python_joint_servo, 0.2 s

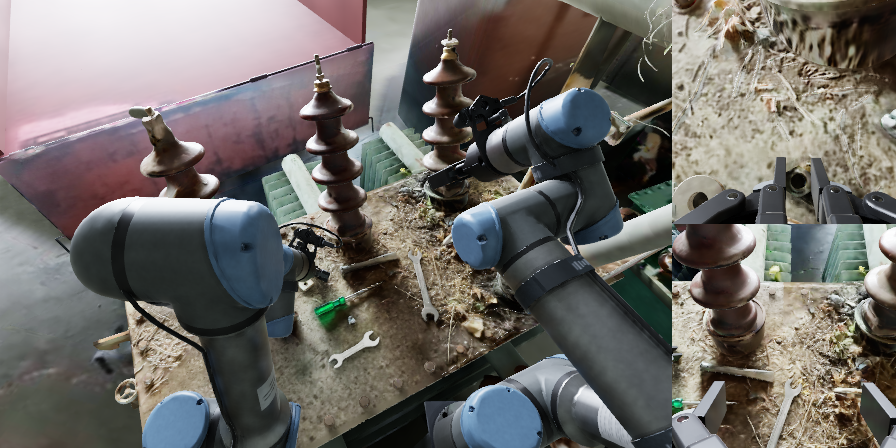R joints -68 -59 -120 -56 92 -3, 424 -239 383, 52 24 -82, 42 -91 0, 88. L joints -94 -107 -147 12 79 18, 430 66 17, 45 -21 -87, -43 -90 0, 18. Camera -112 -13 903, 63 1 -78, -1 -100 -2
right.servo_j([-1.185, -1.034, -2.092, -0.975, 1.602, -0.052])
right.gripper.move(0.088)
left.servo_j([-1.637, -1.864, -2.562, 0.206, 1.387, 0.320])
left.gripper.move(0.018)

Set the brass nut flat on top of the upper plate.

left.servo_j([-1.614, -1.748, -2.589, 0.115, 1.376, 0.342])
left.gripper.move(0.000)
